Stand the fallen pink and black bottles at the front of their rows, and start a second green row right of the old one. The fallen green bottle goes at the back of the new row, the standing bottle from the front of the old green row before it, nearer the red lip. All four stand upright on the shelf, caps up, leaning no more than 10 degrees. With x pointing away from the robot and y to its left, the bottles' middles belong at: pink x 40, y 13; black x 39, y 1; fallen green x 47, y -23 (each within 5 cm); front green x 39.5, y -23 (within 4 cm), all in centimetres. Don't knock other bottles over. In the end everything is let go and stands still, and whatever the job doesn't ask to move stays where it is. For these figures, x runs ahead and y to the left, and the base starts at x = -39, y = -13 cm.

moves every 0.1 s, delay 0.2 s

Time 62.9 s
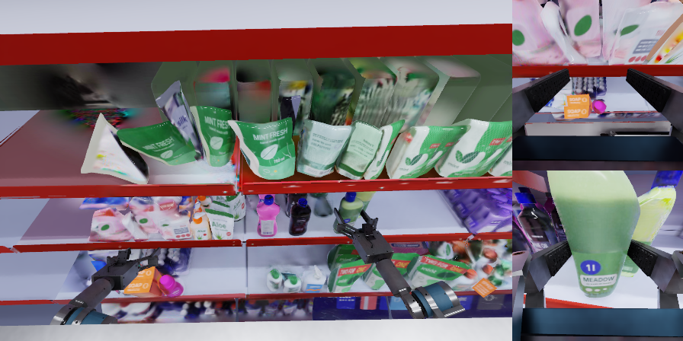C545 R579684383486520597599498514078e611641223 L402699352500565576600500500092e398638205 E500547

R518498502500504500490e496500497
R554498502499512500490e488500491
R562500499499514499490e486500490
R531500498500507498490e492500495
R504500499
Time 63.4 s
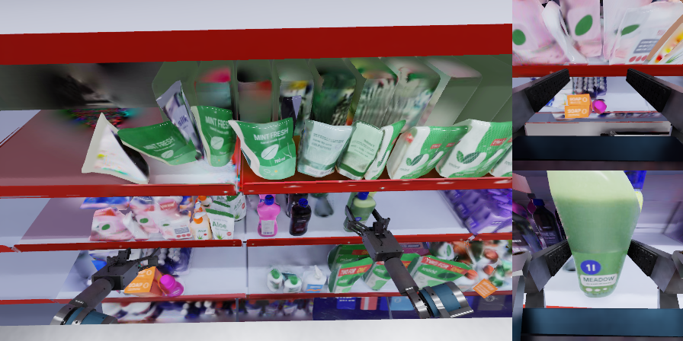C545 R597683384500521598600498500078e609641222 L402699352500565576600500500092e398638205 E500547

hold
hold
hold
R500502500
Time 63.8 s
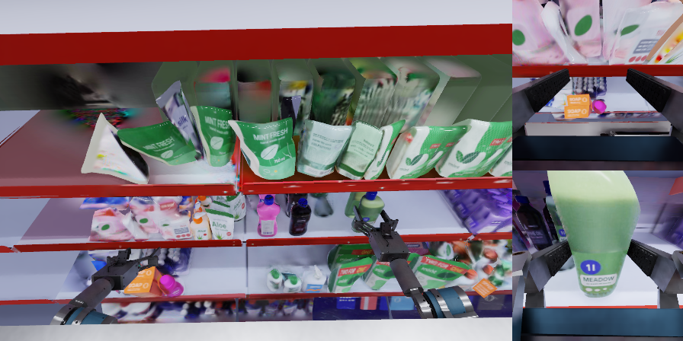C545 R598683384501521598600497499078e607641221 L402699352500565576600500500092e398638205 E500547

R500504500
R500504500
R500504500
R500504500
R500503500
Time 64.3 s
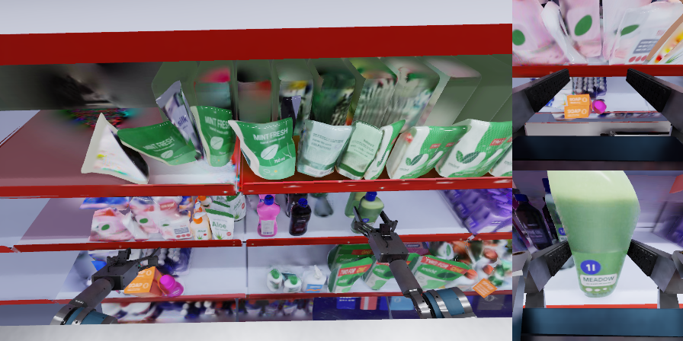C545 R598685383501521598600498499078e606641221 L402699352500565576600500500092e398638205 E500547

hold
R500502500
R500503500
R500503500
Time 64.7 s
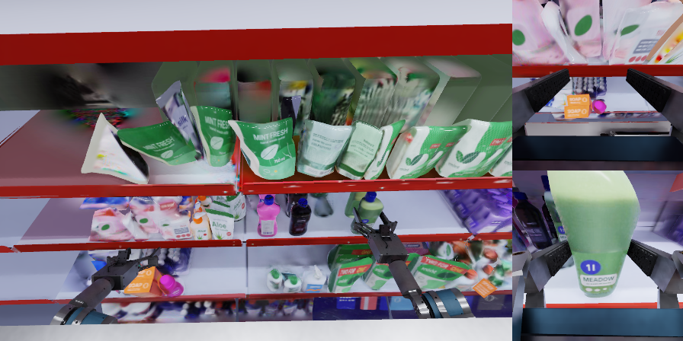C545 R598686383501521598600498499078e606641221 L402699352500565576600500500092e398638205 E500547

R500504500
R500504500
R500503501
R500502501
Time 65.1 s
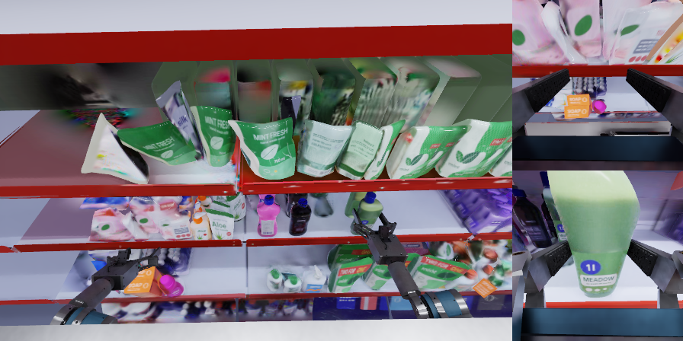C545 R598687383501521598600498499078e605641222 L402699352500565576600500500092e398638205 E500547

R499501500500500500516
R499501499500500500516
R500501499500500500512
hold
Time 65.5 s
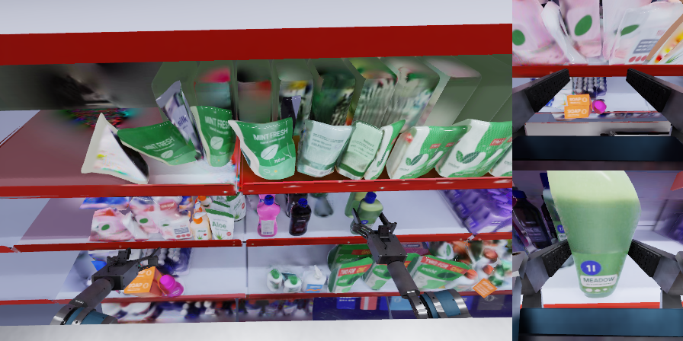C545 R598687384501520598600499499090e605641222 L402699352500565576600500500092e398638205 E500547

hold
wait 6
R499500486e499498487
R498499453500500501500e497490456
R499497430e496482436
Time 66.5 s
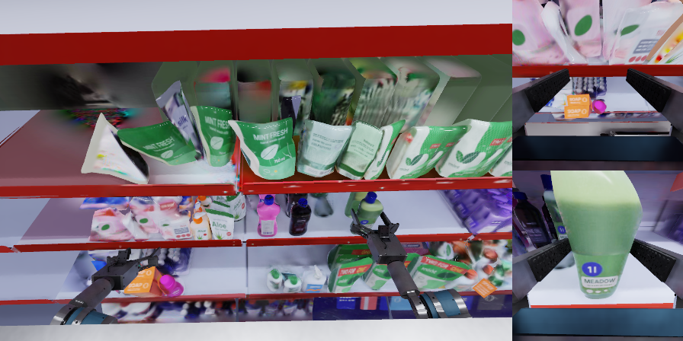C545 R598687382501519598600498499092e605640217 L402699352500565576600500500092e398638205 E500547

R500497442e497482448
R501499474e499491477
R501500495
hold
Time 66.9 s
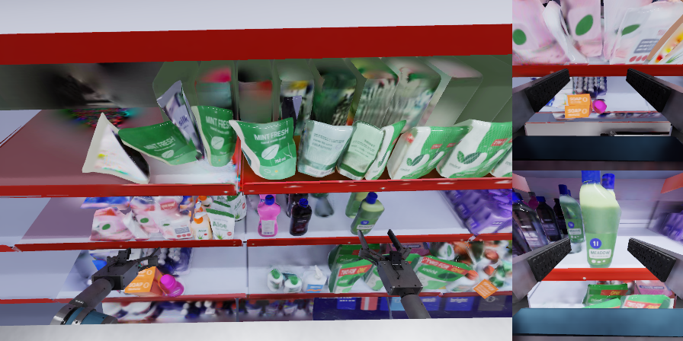C545 R598686361501520598600499499092e604635201 L402699353500565576600500500092e398638205 E500547

hold
hold
hold
hold
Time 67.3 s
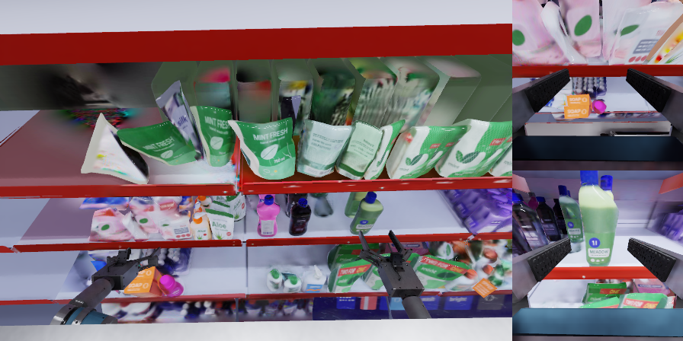C545 R597686360501520598600499499092e604635200 L402699352500565576600500500092e398638205 E500547

hold
hold
hold
hold
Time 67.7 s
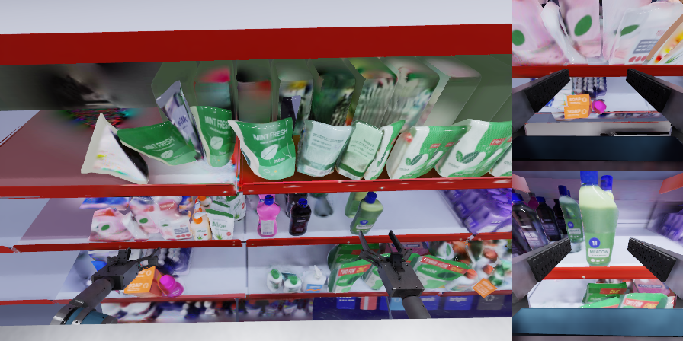C545 R597686360501520598600499499092e604635200 L402699352500565576600500500092e398638205 E500547

hold
hold
hold
hold
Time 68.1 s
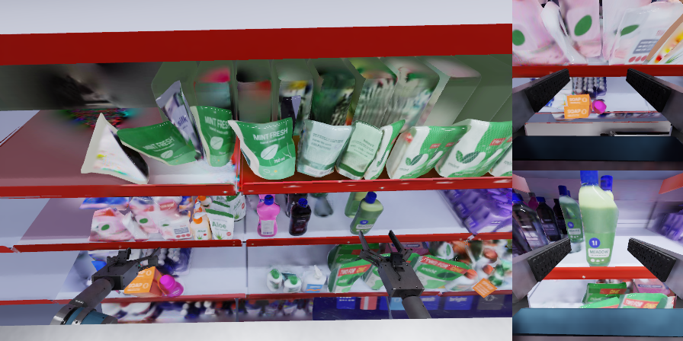C545 R597686360501520598600499499092e604635200 L402699352500565576600500500092e398638205 E500547

done
